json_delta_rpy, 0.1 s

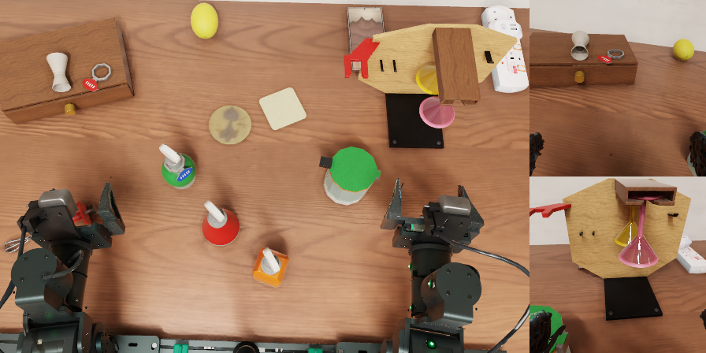R 269 -283 174, 99 -9 -10, -9 -99 7, 95. L 256 283 145, 97 10 -24, 13 -99 9, 95. Camera 47 -26 869, 32 1 -95, 3 -100 0

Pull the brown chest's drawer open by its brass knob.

{"right": {"position": {"x": 13.1, "y": -9.8, "z": 3.4}, "rotation": {"roll": 0.4, "pitch": -1.4, "yaw": -0.1}}, "left": {"position": {"x": 9.4, "y": 4.9, "z": -1.5}, "rotation": {"roll": -0.3, "pitch": 2.2, "yaw": 0.3}}}
